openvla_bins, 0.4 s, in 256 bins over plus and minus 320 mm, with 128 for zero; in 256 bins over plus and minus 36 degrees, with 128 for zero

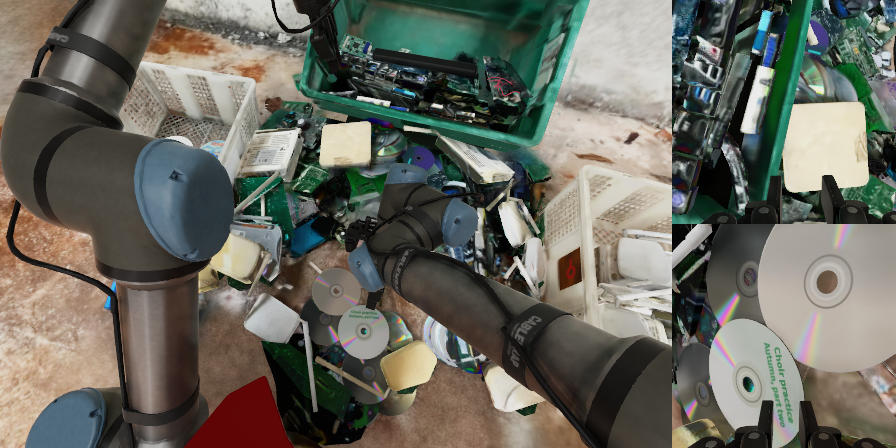R 84 180 726, -19 88 43, 22 -39 90, 20. L -2 -351 673, 32 53 78, -11 84 -53, 30. Camera 773, 0 -43 -90

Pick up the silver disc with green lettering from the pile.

128 128 128 128 128 128 59 124 142 114 100 118 122 88
